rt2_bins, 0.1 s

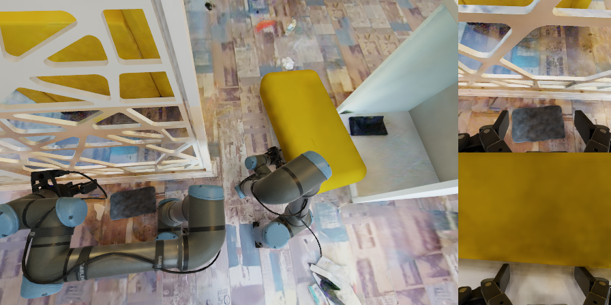R 443 -428 12, 23 -82 -53, -96 -27 0, 87. L 267 517 427, 50 -1 -87, 3 -100 3, 87. Camera 71 -1 1217, 33 -6 -94, -9 -100 4

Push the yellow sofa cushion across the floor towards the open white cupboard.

0 128 128 129 126 131 128 0 128 128 128 128 128 128 0
